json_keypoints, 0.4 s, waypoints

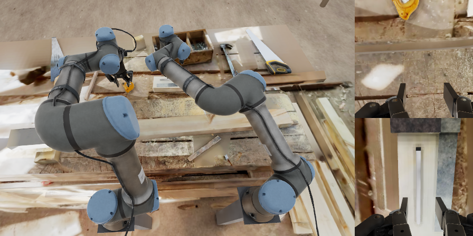R 763 66 74, 0 0 -100, -100 4 0, 37. L 604 310 179, -1 0 -100, -5 -100 0, 50. Camera -110 44 996, 51 -1 -86, -5 -100 -1
{"right": {"points": [762.9, 66.1, 194.2, 791.4, 64.9, 74.2, 734.4, 67.4, 74.2]}, "left": {"points": [604.8, 310.4, 298.7, 602.5, 275.6, 178.7, 605.7, 345.4, 178.8]}}

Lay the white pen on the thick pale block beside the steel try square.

{"right": {"points": [727.0, -16.1, 243.5, 767.2, -16.9, 123.5, 686.9, -13.5, 123.5]}, "left": {"points": [604.9, 310.3, 298.6, 602.5, 275.2, 178.6, 605.7, 345.5, 178.6]}}
